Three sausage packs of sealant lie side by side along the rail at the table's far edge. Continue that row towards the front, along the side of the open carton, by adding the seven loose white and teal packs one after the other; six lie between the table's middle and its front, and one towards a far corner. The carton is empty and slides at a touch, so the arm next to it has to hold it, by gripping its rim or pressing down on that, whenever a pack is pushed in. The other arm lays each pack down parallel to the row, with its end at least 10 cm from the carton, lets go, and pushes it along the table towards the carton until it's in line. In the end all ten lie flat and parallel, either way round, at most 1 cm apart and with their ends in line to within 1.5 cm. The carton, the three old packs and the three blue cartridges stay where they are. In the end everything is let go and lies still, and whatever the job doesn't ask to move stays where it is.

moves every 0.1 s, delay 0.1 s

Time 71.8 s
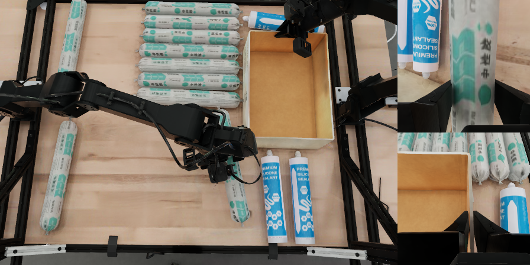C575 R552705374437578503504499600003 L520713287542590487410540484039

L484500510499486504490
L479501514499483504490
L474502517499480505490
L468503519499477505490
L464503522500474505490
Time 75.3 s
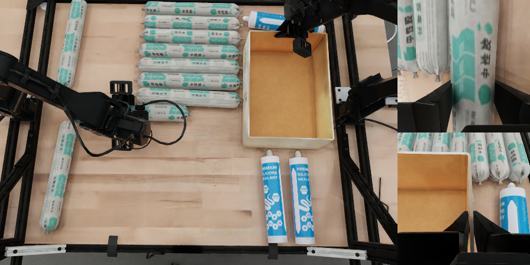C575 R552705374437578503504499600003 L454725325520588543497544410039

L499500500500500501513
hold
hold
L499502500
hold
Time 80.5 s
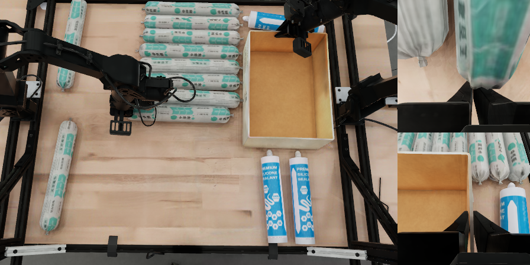C575 R552705374437578503504499600003 L446727326476597501497500400000

L516500498
L510500499
L501494499499500492530
L497488500499500484530
L496472500499500480540
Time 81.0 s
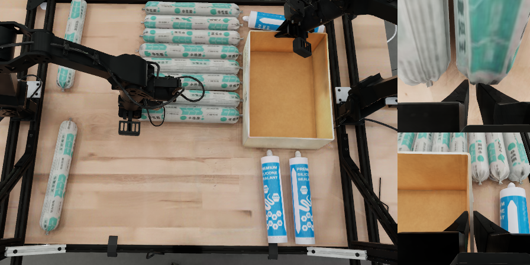C575 R552705374437578503504499600003 L451726326483598500498500400016

L497457500499500480538
L499470499499500488528
L499490499500500496512
hold
hold
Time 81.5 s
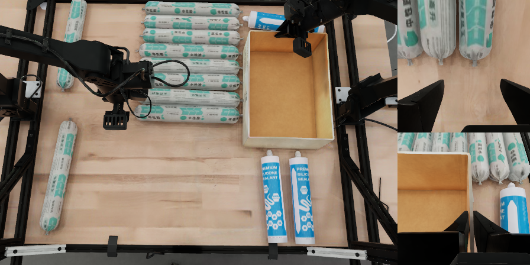C575 R552705374437578503504499600003 L450714326504600499498499400062

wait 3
L498499496499504500500
L494498484498512499500
L486497468497524498500
L478496454496535497500
L468496447494543496500
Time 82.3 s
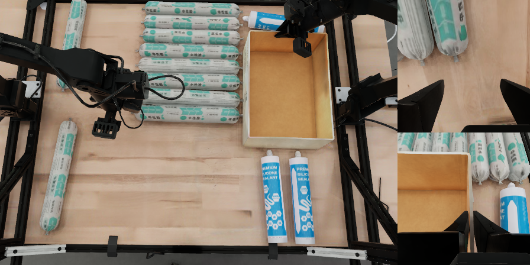C575 R552705374437578503504499600003 L446714318505600495476496403063

L459496443493550494500
L452498446492552494500
L447499452492553494500
L445500460492551493500
L447502468492548493500
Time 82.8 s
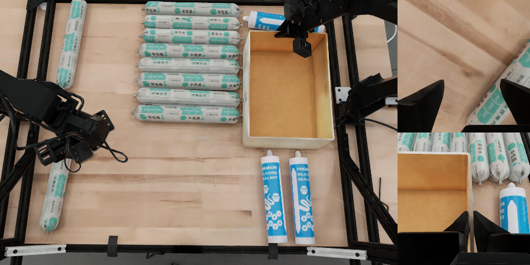C575 R552705374437578503504499600003 L424712292502597478410492456063

L454502477492540494500
L465502485494531496500
L479502492497518498500
L491501497499508499500
L498500499
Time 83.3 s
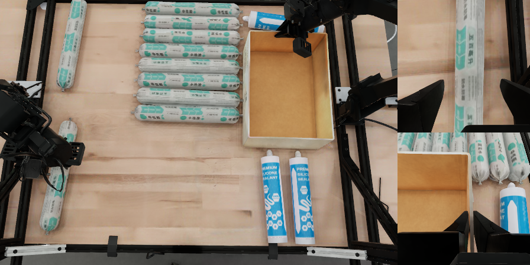C575 R552705374437578503504499600003 L407713284494595468400497509063

hold
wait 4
L501510499
L502520497500501500500
L502528498
L500530499
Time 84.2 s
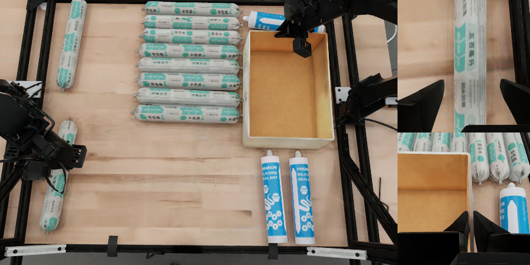C575 R552705374437578503504499600003 L407718283494595468401497510063

L500521500
L500510500
L500505500
L500506500
L501505500500500500460
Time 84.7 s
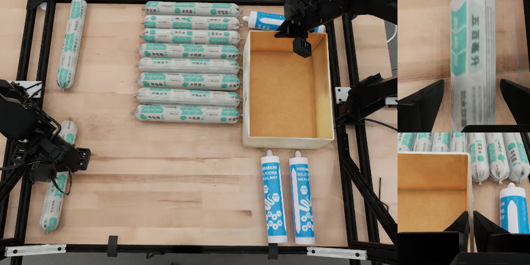C575 R552705374437578503504499600003 L407726283494595468401497510063

L500503500500500500460
L500501500500500500460
L500500500500500500460
L501489500500500500460
L500477499499500500460
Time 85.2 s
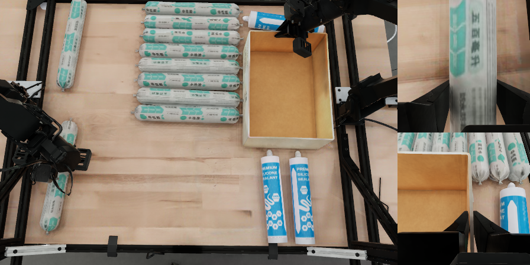C575 R552705374437578503504499600003 L407726283494595468401497510043

L501469499
L500469499
L502480499
L501492498
L501498499
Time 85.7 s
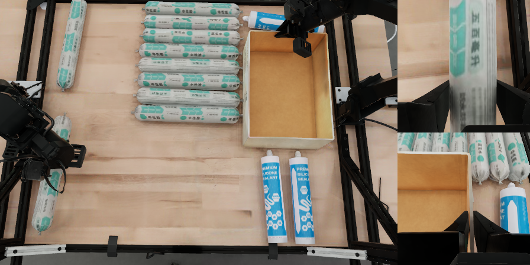C575 R552705374437578503504499600003 L407716283493595469401496510043

L501498499
L502498499
L501498498
L501498499
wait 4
L502500501501498500490
L507501501501493500490
L514501503502487500490
L522501505502480500490
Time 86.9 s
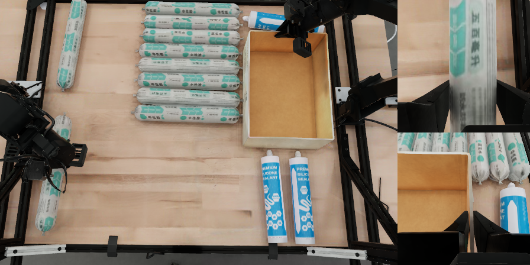C575 R552705374437578503504499600003 L409716283495595469400497505043

L529501508503475500490
L533502510503470501490
L537502514502466501490
L539502517502463500490
L540503521502462500490
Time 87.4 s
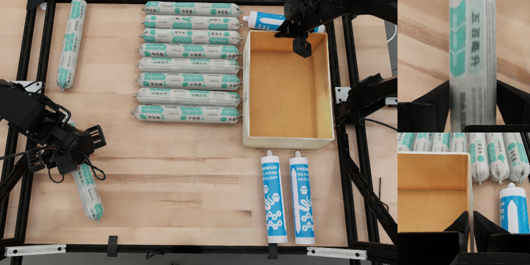C575 R552705374437578503504499600003 L424717288509596475410497457043

L541502523501461499490
L539502526500461499490
L537503528500462498490
L533503528499464498490
L530502528499467497490
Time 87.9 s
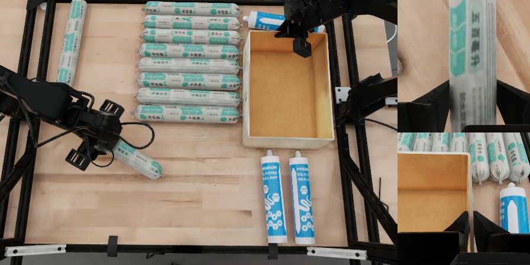C575 R552705374437578503504499600003 L443718300523596488455499410043

L525501526499471497490
L520501522500476498490
L514501517500482498490
L508501511500489499490
L503500505500496499490
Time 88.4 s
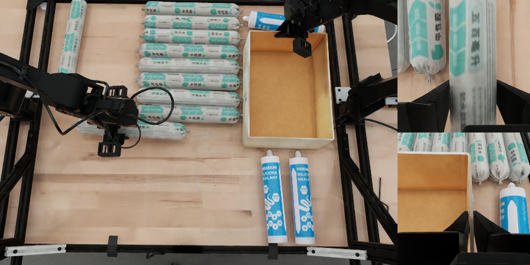C575 R552705374437578503504499600003 L453719311530595499496500400043

hold
hold
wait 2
L500512502
L500525503
L500521502
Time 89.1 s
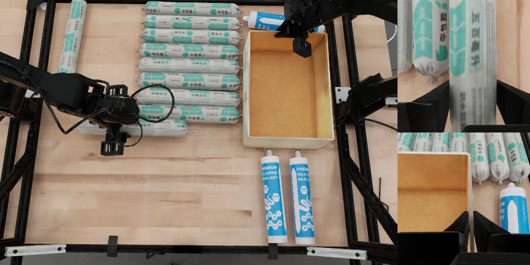C575 R552705374437578503504499600003 L453722312531595499498500400043

L501510500
L500504500
L500505500
L500504500500500500518
L499502500500500501518
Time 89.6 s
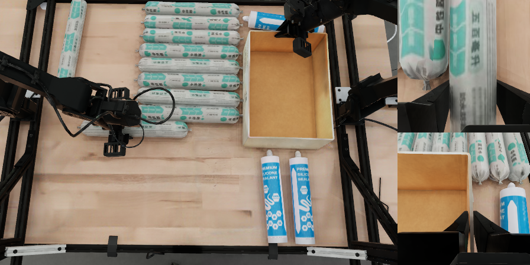C575 R552705374437578503504499600003 L453727312531595499498500400043

L499501500500500501516
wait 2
L499501501
L499501500
L499480500
L499459500
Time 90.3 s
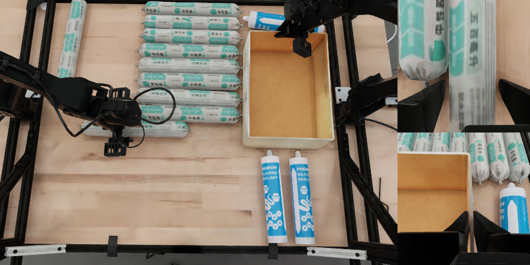C575 R552705374437578503504499600003 L454726312531595499498500400059

L500468500
L499490500
hold
hold
hold
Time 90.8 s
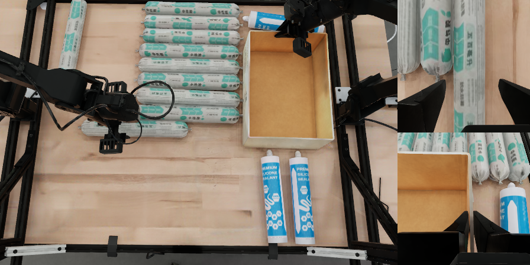C575 R552705374437578503504499600003 L453717312531595499498500400059

L495502500500500502500
L481505501500500508500
L461509503500501516500
L445510504501501522500
L436507505501501525500
L435503505501500525500
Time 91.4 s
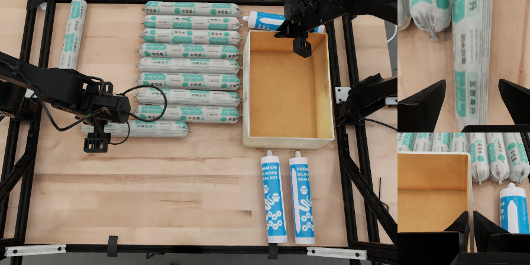C575 R552705374437578503504499600003 L437719313508600500497500400059

L439499505501499524500
L450496505501499520500
L469496503500500512500
L487498501500500505500
L498500500
